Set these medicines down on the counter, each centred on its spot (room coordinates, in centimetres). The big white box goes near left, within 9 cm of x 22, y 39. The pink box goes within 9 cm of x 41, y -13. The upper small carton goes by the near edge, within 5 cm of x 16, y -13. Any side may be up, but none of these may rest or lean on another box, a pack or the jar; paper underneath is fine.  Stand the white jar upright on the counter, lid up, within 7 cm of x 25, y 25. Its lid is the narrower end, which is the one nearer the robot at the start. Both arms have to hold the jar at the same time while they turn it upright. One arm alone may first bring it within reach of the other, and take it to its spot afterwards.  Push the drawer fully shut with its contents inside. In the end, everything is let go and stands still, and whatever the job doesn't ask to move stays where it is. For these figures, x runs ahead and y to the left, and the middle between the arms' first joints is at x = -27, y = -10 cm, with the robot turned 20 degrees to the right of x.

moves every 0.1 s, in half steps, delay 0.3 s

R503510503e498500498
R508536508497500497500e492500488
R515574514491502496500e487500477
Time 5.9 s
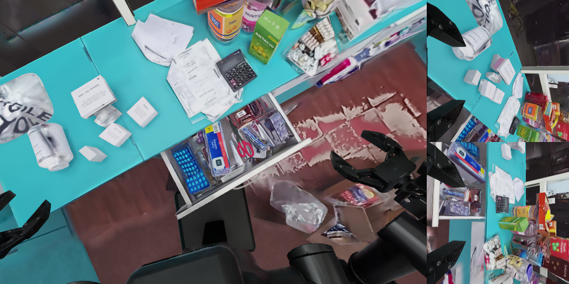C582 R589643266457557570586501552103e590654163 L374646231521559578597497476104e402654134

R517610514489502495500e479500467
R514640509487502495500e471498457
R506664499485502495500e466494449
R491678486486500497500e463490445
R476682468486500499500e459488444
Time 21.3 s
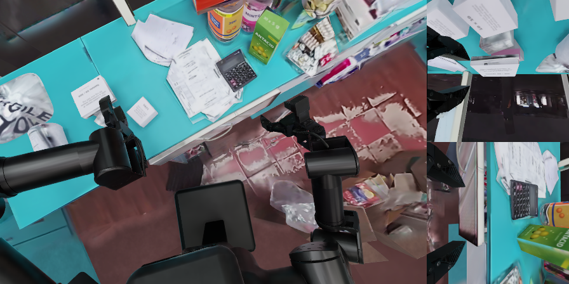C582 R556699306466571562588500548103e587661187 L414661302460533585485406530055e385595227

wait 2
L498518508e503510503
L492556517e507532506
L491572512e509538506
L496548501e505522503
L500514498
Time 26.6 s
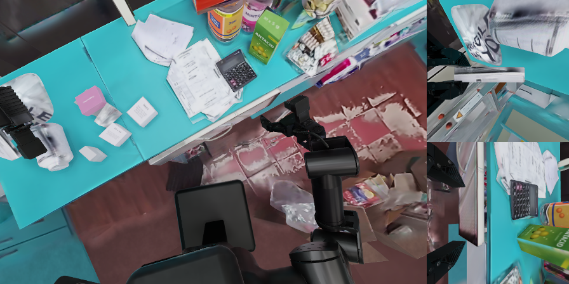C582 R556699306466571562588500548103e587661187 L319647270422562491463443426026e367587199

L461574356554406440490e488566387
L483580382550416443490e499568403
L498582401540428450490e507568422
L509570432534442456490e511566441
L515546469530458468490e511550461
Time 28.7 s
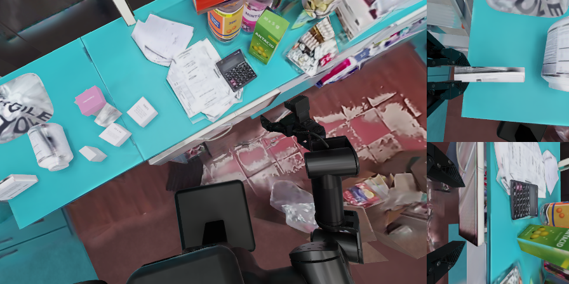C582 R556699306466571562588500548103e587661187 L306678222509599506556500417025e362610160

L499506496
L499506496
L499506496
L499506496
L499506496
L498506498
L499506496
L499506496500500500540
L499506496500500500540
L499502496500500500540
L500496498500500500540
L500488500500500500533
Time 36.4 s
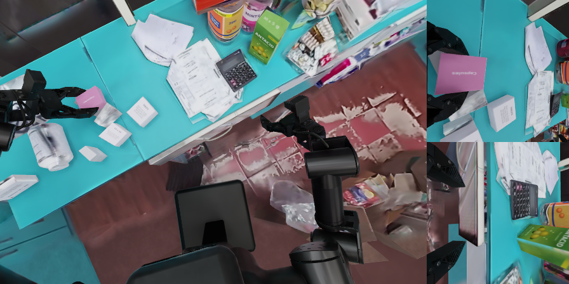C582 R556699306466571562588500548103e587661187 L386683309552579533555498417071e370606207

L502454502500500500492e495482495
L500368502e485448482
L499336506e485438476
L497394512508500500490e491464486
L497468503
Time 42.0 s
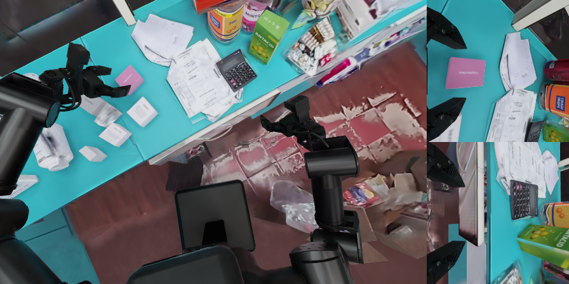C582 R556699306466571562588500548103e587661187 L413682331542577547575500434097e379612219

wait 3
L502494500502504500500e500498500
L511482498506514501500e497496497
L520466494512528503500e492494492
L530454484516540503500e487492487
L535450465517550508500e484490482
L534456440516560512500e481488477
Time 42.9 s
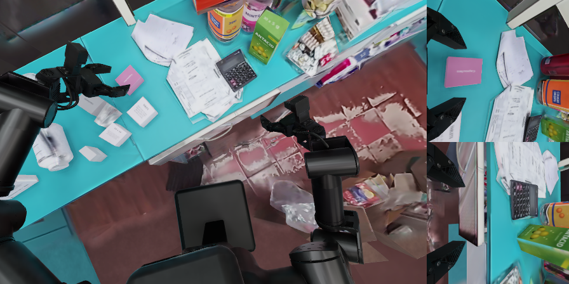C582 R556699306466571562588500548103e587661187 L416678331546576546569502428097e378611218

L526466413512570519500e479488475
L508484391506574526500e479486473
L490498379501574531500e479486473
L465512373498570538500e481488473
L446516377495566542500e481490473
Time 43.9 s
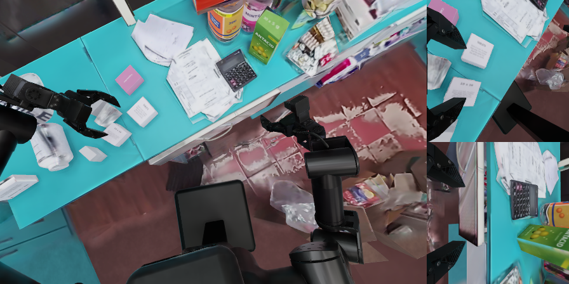C582 R556699306466571562588500548103e587661187 L411671282530595489452505412097e370606207

L495502497
hold
hold
hold
L505526497e500508498
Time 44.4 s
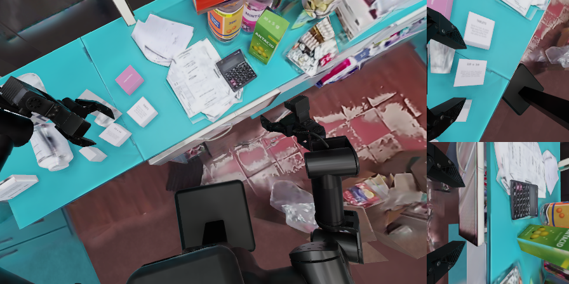C582 R556699306466571562588500548103e587661187 L406672277522596485445500417097e369605206

L516572491e502520498
L522586484e502524498
L514552485e502516498
L506514493
hold
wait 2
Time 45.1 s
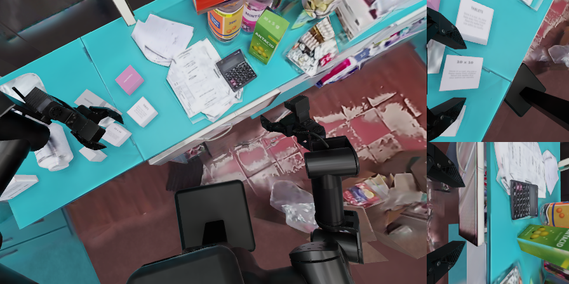C582 R556699306466571562588500548103e587661187 L409683276521597485445499417097e369608206

hold
L502500500500498500492
L502500500500498500492
L500500500500500500484
L498500500500500500484
L498500500500500500484
L498500500500500500484
L498500500500500500484
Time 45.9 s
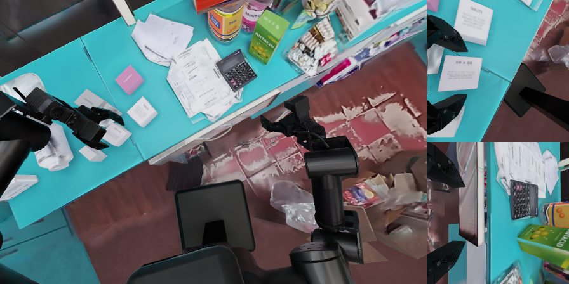C582 R556699306466571562588500548103e587661187 L409683276521597485445499417082e369608206

L498500500500498500484
L500500500500500500485
L500500500500500500485
L500500500500500500492
L501454504500500500492e497486497
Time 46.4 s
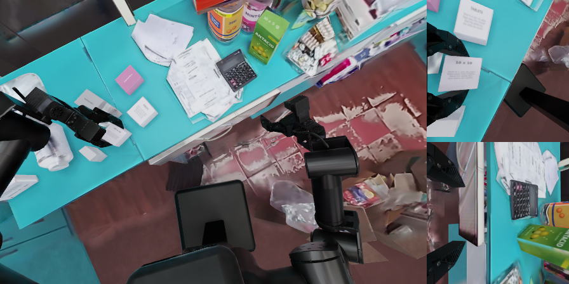C582 R556699306466571562588500548103e587661187 L409683276521597485445499416067e369608206

L501368504500500500492e491460494
L503340507e490452490
L500404510508500500490e494472492
L501472504
hold
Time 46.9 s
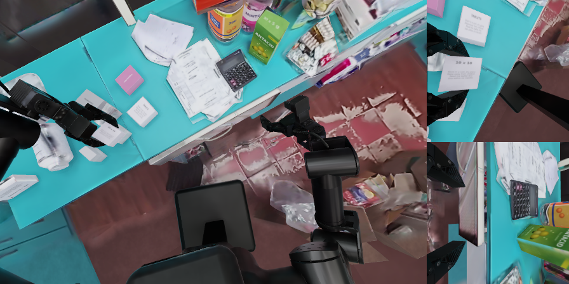C582 R556699306466571562588500548103e587661187 L409664275521596484445498416067e369605205

hold
hold
L523506505500506498490e507500514
L582528516499516496490e526502547
L647552521497528495490e551504585
L677562513497536497490e569502602
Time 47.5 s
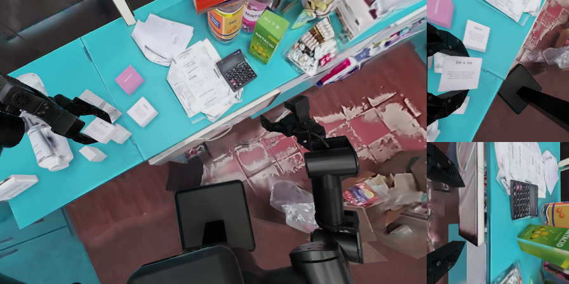C582 R556699306466571562588500548103e587661187 L410662276521597486445500417067e370602208

L662558499496534501490e572496592
L606538493498524502490e554496561
L546514496500512502490e525496526
L510502500
hold
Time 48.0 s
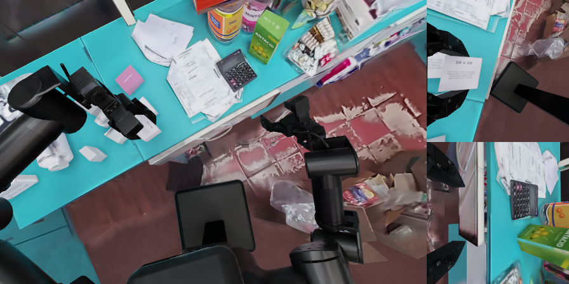C582 R556699306466571562588500548103e587661187 L443674278519596479427500431067e380602222

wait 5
L500534502e505514503
L500600502e513540507
L500620492e517550508
L502572484e509532504
L504520493
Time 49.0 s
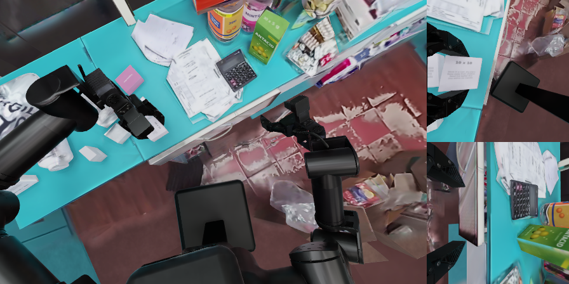C582 R556699306466571562588500548103e587661187 L446683280518596481425501434067e384604226

hold
hold
hold
L500500500500500498538
L500498500500500498538
L498496500498498500531
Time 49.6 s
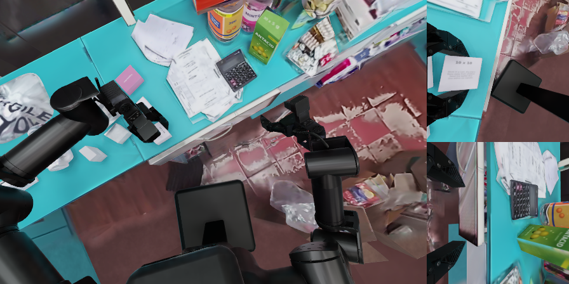C582 R556699306466571562588500548103e587661187 L447692278518596478425499434067e385609226

L498494500498498500514
L500488502
L500482502
L500480500
L500480500
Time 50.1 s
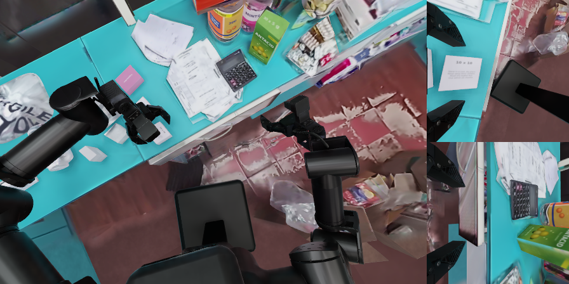C582 R556699306466571562588500548103e587661187 L447691278519596478425499433105e385609226

L500478500
L500478500
L500486500
L500494498
hold
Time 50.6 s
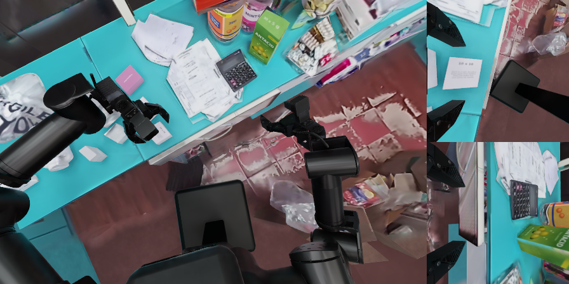C582 R556699306466571562588500548103e587661187 L447686278519596478426499433104e385607226

hold
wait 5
L490500510506500501500e498494498
L461498536518502504500e489482493
L419492568531504509500e481466485
L377480591542504514500e473450475
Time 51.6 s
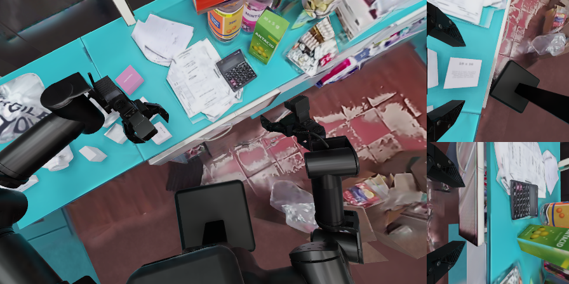C582 R556699306466571562588500548103e587661187 L446686279519596479426500433104e383605225

L343462598547508517500e465438464
L314444588547512519500e461434452
L295432563543514520500e458432439
L286430524534514520500e458438429
L289434481525512516500e459446419
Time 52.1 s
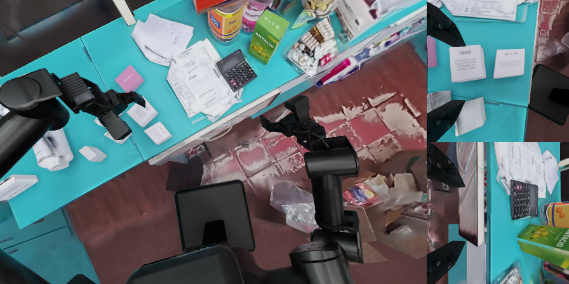C582 R556699306466571562588500548103e587661187 L421681297510599510419514442104e378596219

L302444443514510511500e463456416
L322458409505508507500e469470419
L351472389498504500500e474482424
L383486384493498494500e478492434
L413494394492496492500e483498447
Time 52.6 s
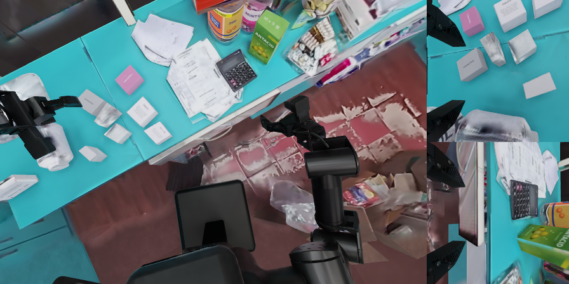C582 R556699306466571562588500548103e587661187 L372668293502595531410515459104e368583202

L443500416494496492500e488502461
L466500449497496495500e493502476
L484498480e498500491
L493496496
L496500499
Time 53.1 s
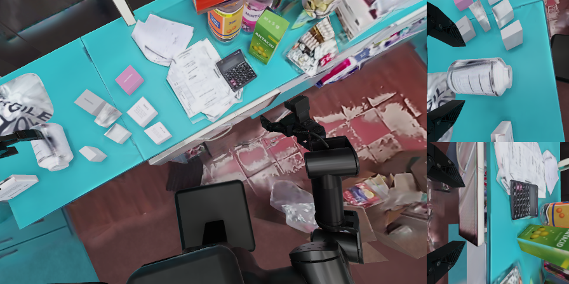C582 R556699306466571562588500548103e587661187 L349667267507597525410517459104e364582188

L496502499
L496502499
L497502497
hold
hold
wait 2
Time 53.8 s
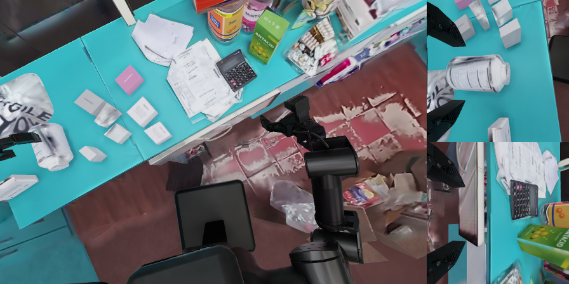C582 R556699306466571562588500548103e587661187 L348667266508597525411518459104e364581188

L500508502498500500500e503496513
L498534508492498498500e510496539
L497564512486500497500e520502568
L505586513485504495500e526512584
L512588511486506497500e528520578
L512566503488504499500e519520553
L505532497494502501500e509512525
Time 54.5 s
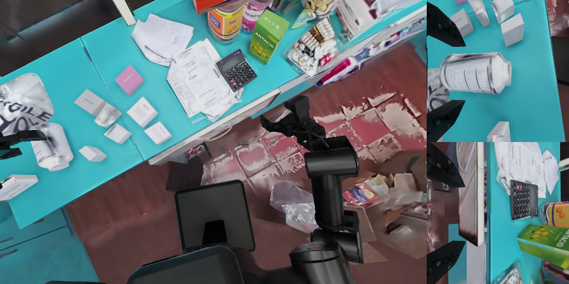C582 R556699306466571562588500548103e587661187 L348677269511597520412519458104e366582196

L502510500
hold
hold
hold
hold
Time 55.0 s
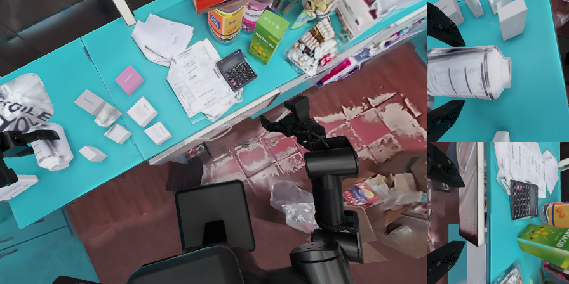C582 R556699306466571562588500548103e587661187 L349685270512598516411517458104e369584204

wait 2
L502498500500500500470
L502498500500500500470
L500500500500500500474
L500500500500500500474
L500498500500500500474
hold
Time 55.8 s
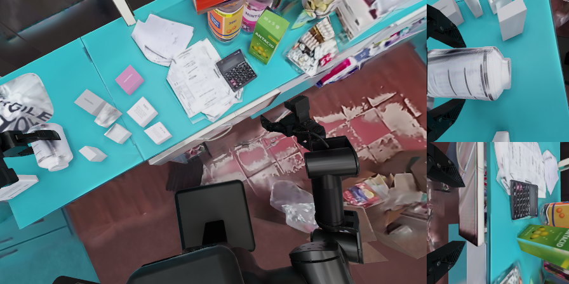C582 R556699306466571562588500548103e587661187 L349685270512598515411517458101e369584204

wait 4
L500492498e500496500
L503472495500496500490e497486487
L509446488500494500490e491476469
L515426481502494500490e486468452
L524414475e485466439
L531408470e486472435
L535410473503502497490e487480438
L536420475505504497490e489490446
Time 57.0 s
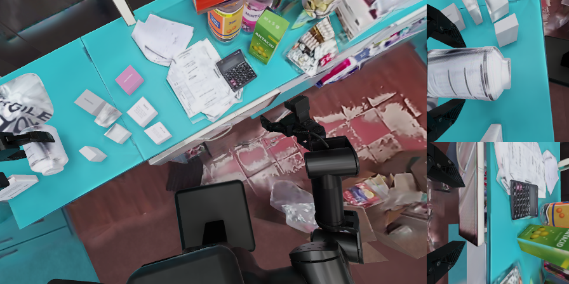C582 R556699306466571562588500548103e587661187 L352674265510599514412515455101e367579198

L531440482505506497490e492494455
L521462488505504497490e494498472
L507484497e497500487
L502496500
hold
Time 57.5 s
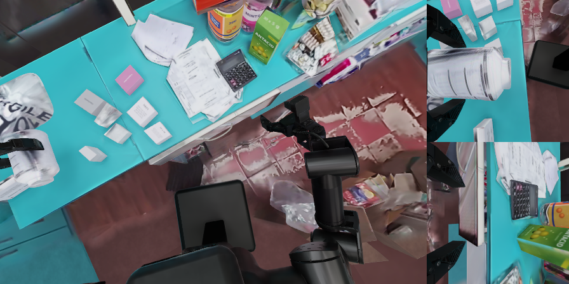C582 R556699306466571562588500548103e587661187 L360655257512598514411517458101e365575185

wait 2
L517504508501502494490e500502502
L556512523506504481490e499510506
L604518540512506466490e496522507
L643518548515506452490e494532509
L661508548517506444490e492536508
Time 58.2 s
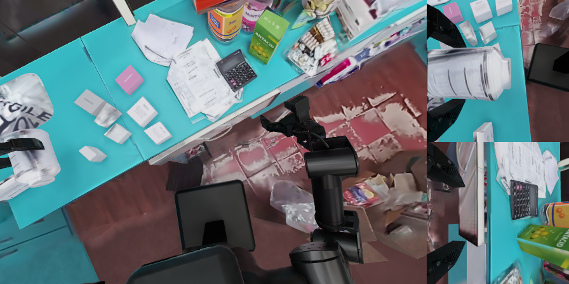C582 R556699306466571562588500548103e587661187 L363655259516597517411521459101e364576184

L657496541517506444490e492536506
L637484531516504448490e493534503
L604480519512502457490e494528499
L561486510506500473490e496518499
L526494504500500490490e498508500
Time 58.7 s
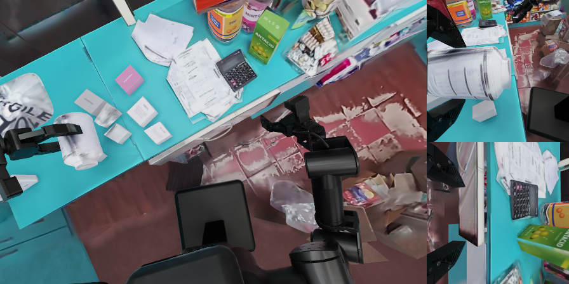C582 R556699306466571562588500548103e587661187 L403654273560574530432567471101e363583186

L506498499
L504496501
hold
hold
hold
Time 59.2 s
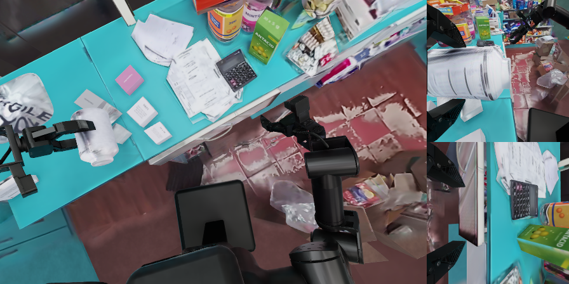C582 R556699306466571562588500548103e587661187 L411653274568567531439574473101e363586186

hold
L505500503503498497490e499506496
L519502506505498489490e498510498
L539504507506500481490e498516500
L553506510508500475490e498522502
L562506508511500470490e498528500
L567502505514500464490e497532497
L566496498515498462490e497532495
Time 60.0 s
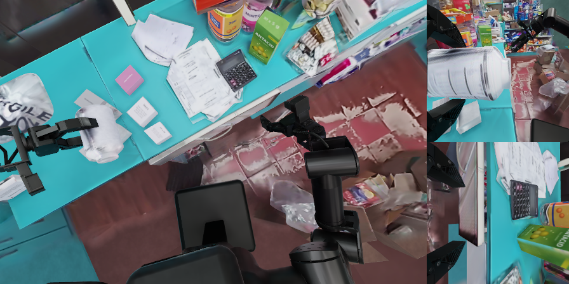C582 R556699306466571562588500548103e587661187 L417651277575555536450584477101e362589186

L559490493515498462490e498532491
L550484487515500462490e498530491
L540480484514500466490e499528494
L531484482512500472490e498522491
L522486484511500478490e500516492
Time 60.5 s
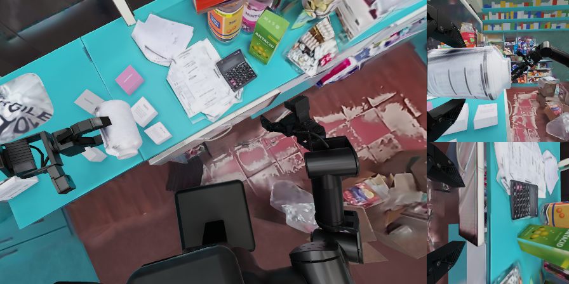C582 R556699306466571562588500548103e587661187 L432646279588520544482598492101e362596185

L515494487505500487490e499510496
L508500492e499504496
L503500495
hold
hold
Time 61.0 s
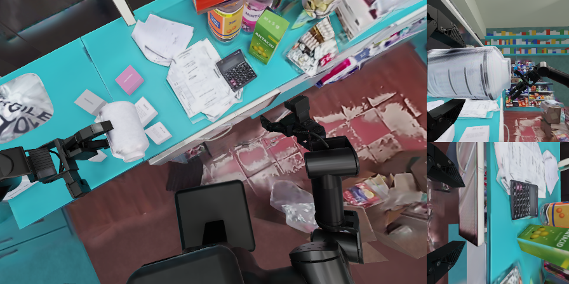C582 R556699306466571562588500548103e587661187 L437643276589502546498600499101e361600184

L503500497
L503500497
hold
hold
hold
hold
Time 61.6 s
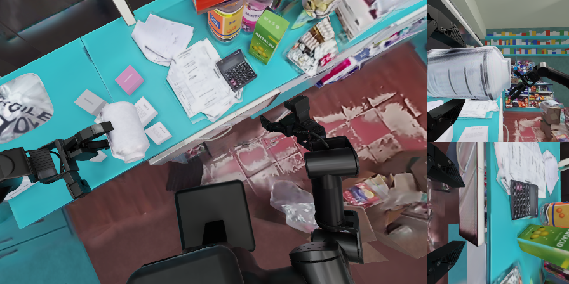C582 R556699306466571562588500548103e587661187 L437643276589502546498600499101e361600183

R496496507502498498500e500500502
R486484526512494492500e500500508
R466468550521490486500e500500520
R444450567531484480500e499500533
R419428580543478475500e499498543
R391408582551472473500e499496549
R363390570558466472500e498494553
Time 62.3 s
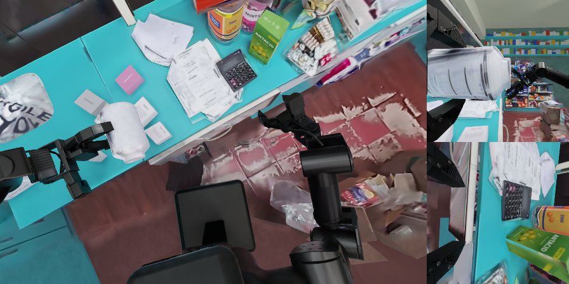C582 R551692315468564570584484553103e587661192 L437643276589502545498600499101e361600183

R337378550562460471500e498492557
R314374518566456472500e499488557
R297376481567452474500e502484556
R288392438567446476500e502482554
R293414400564442479500e503480550
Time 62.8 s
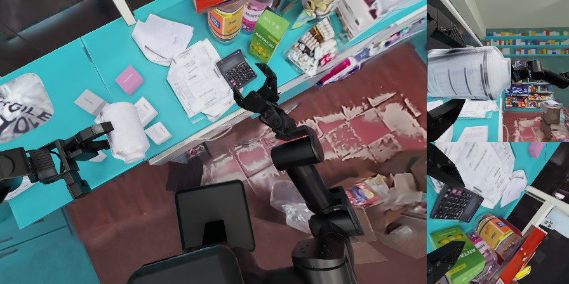C582 R516662331457529586556434550103e587659204 L437643276589502545498600499101e361600183

R308442369558442480500e504480546
R333468350551444483500e503480542
R362492340544446485500e504480536
R396514350536452486500e506480530
R427524369527460488500e505484524
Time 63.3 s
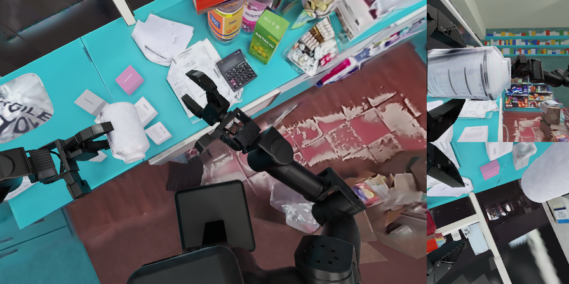C582 R465641303421495561522405522103e588655215 L437643276589502545498600499101e361600183

R452522401518470492500e504488517
R474516441509482496500e502492511
R492508480505494497500e501496504
R498504498
hold
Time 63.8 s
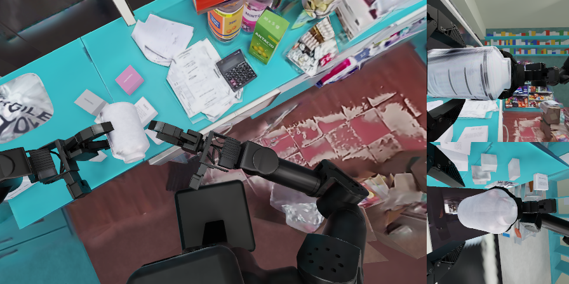C582 R448644274405492531510401505103e588651221 L437643276589502545498600499101e361600183

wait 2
R477498493e483510504
R438494476498496500500e450528511
R426488465498494502500e440532511
R457488480e466516507
R489498495
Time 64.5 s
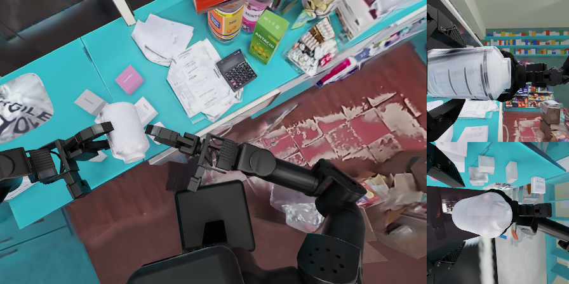C582 R442645271405494530508400504103e586652222 L437643276589502545498600499101e361600183

hold
hold
hold
R500500500500500500467
R500500500500500500467
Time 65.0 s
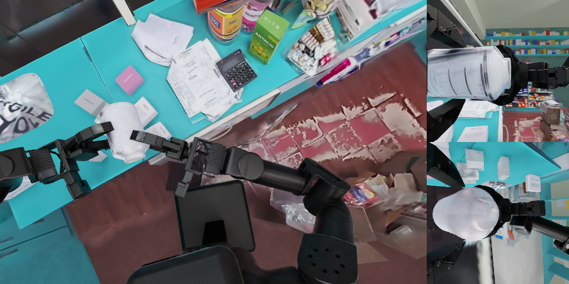C582 R437643269405493529509401505103e580655223 L437643276589502545498600499101e361600183

R498500500500500500472
R498498500500500500474
R498498500500500500474
R498498500500500500474
hold
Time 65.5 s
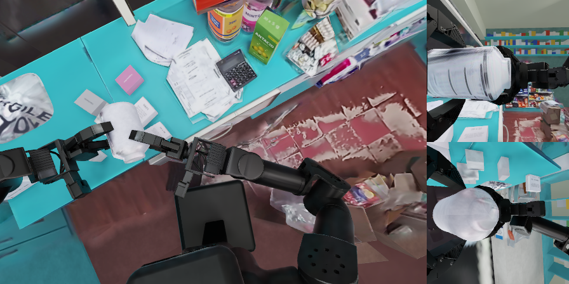C582 R437643269405493529509400505098e580655223 L437643276589502546499600499101e361600183

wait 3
R500498500493498496490 L500500500493500496490
R500494500485498493490 L500498500485498493490
R502490500478498487490 L502496500476496487490
R502488500471496483490 L500496498471496483490
R502486500469494481490 L500494498469496481490
R502486502469496481490 L502494500467496480490
R501486504469496483490 L502494500467496480490
R500486502469496483490 L502492498469496481490
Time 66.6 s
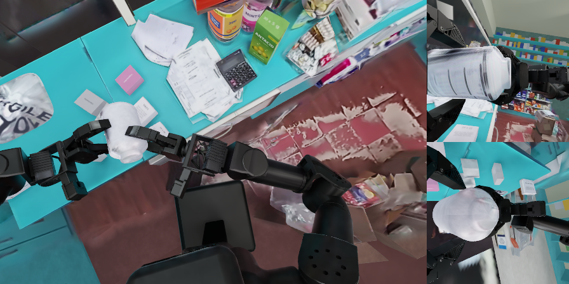C582 R437641269404511525496404527098e578654226 L436643276587501549511597477101e361601183

R500484502469496483490 L501490496469496481490
R500482502469494483490 L501490496467496480490
R500482502469494483490 L503488497469496481490
R500484502469496481490 L501488496469496481490
R498484502469496481490 L501488496469494481490
